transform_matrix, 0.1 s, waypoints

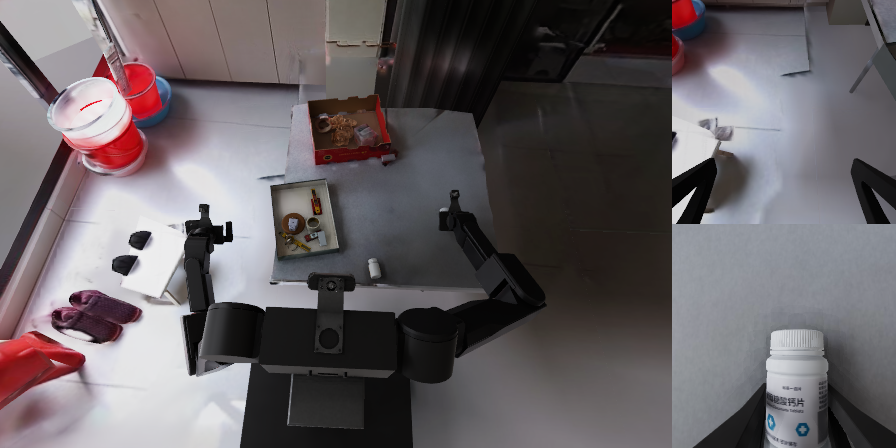R 525 -398 23, 50 4 -86, 7 -100 -1, 38. L 432 408 100, 78 3 -62, 2 -100 -3, 99. Camera -160 -11 1255, 47 1 -88, 4 -100 1
right matrix: 0.861 0.067 0.504 0.525 0.052 -0.998 0.043 -0.398 0.505 -0.011 -0.863 0.023; gripper: 0.038
left matrix: 0.623 0.018 0.782 0.432 -0.010 -0.999 0.030 0.408 0.782 -0.026 -0.622 0.100; gripper: 0.099

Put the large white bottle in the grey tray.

right matrix: 0.868 0.073 0.492 0.525 0.061 -0.997 0.041 -0.390 0.493 -0.005 -0.870 0.056; gripper: 0.000
left matrix: 0.623 0.016 0.782 0.432 -0.007 -1.000 0.026 0.408 0.782 -0.021 -0.623 0.099
